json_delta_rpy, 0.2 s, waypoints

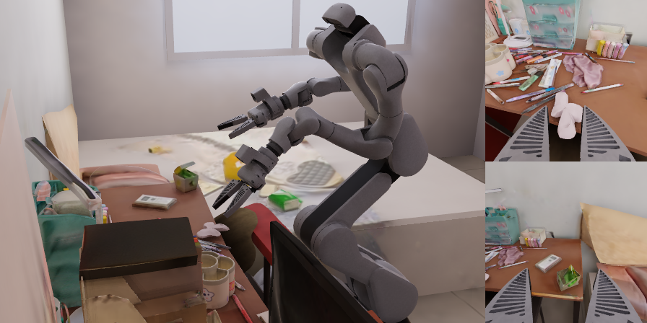R 341 -252 212, 93 1 -36, 0 -100 -2, 119. L 483 131 81, 75 15 -65, 20 -98 0, 61. Camera 988 1681 835, -33 -88 -34, -94 35 0

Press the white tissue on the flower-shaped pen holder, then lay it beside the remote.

{"left": {"position": {"x": -6.1, "y": -7.2, "z": -9.2}, "rotation": {"roll": -0.2, "pitch": 0.3, "yaw": 0.2}, "grip": 0.52}}
